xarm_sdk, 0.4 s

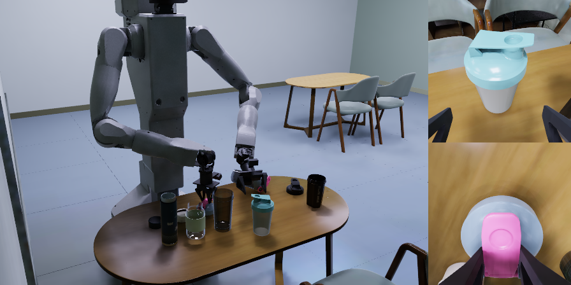R 406 48 63, 1 0 -100, 87 49 1, 32. L 568 203 146, 87 -26 -41, -29 -96 0, 88. Base. Head 0 64. Camera 1844 -678 932, -83 44 -34, 47 88 0
right.set_servo_cartesian([406.0, 48.5, 62.9, 179.5, 0.4, 119.3])
right.set_gripper_position(304)
left.set_servo_cartesian([568.3, 202.7, 146.2, -179.4, -66.1, -17.5])
left.set_gripper_position(836)
base.move(0.0, 0.0, 0.0)
head.move(0.0, 64.5)

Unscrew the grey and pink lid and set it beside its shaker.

right.set_servo_cartesian([403.1, 47.9, 51.7, 180.2, 0.0, 119.3])
right.set_gripper_position(0)
left.set_servo_cartesian([571.1, 208.8, 150.0, -178.5, -65.6, -16.2])
left.set_gripper_position(846)
